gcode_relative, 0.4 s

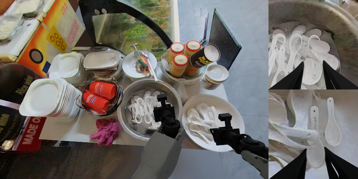R 582 -229 46, 44 10 -90, 19 -98 -1, 38. L 674 54 84, 65 19 -74, 28 -96 0, 41. Base. Camera 467 89 737, 42 17 -89, 11 -98 -14

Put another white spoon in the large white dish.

T1 G91 G1 X4.1 Y-0.2 Z-8.7 A0.1 B-0.3 C-0.1 S30.8
T2 G91 G1 X4.1 Y-0.6 Z0.1 A0.2 B-0.6 C-0.1 S41.4
